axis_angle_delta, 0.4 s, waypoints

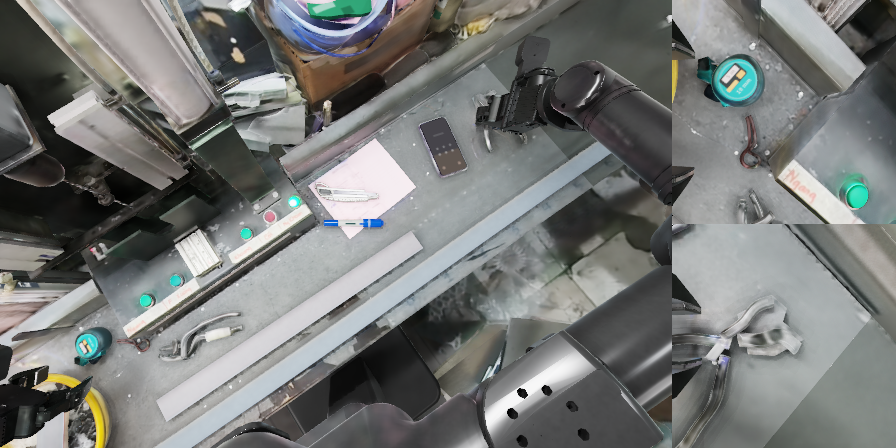R 327 -679 32, 22 -22 -95, -72 -69 -1, 33. L 340 352 118, 18 -19 -97, -72 -69 0, 78. Camera 199 -150 759, 16 -11 -98, -55 -83 0

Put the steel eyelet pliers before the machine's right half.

right position: -0.2 -0.1 -1.4; rotation: -0.50 0.76 0.41 0.3; gripper: 2.8
left position: 0.0 0.0 0.0; gripper: 7.9
